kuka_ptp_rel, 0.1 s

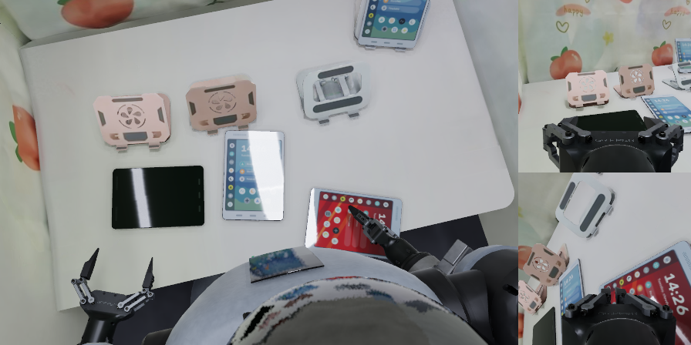R joints -145 64 33 126 74 -2 -9, 154 -192 53, 74 33 -59, -36 -55 -76, 8. L joints 155 -73 -52 -123 -22 -30 23, 164 265 140, 87 -36 -34, -38 -93 0, 102. Camera 99 23 1005, 18 -4 -98, -22 -98 0

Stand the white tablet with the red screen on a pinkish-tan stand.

R: PTP_REL {A1 -1.30, A2 1.86, A3 -0.60, A4 -2.09, A5 1.56, A6 1.89, A7 -4.53}
R: GRIP(15.8)
